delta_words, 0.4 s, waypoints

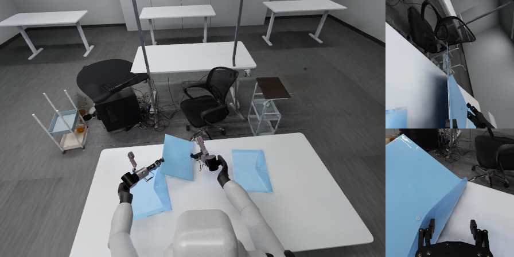R 7 1083 819, -34 58 74, 91 -1 42, 66. L -227 1057 737, 61 29 74, 44 -90 -1, 5. Camera 1161, -2 71 70, 100 2 0

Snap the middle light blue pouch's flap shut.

R left 36 down 19 tipaway 1 cw 3 open 1 L close 5
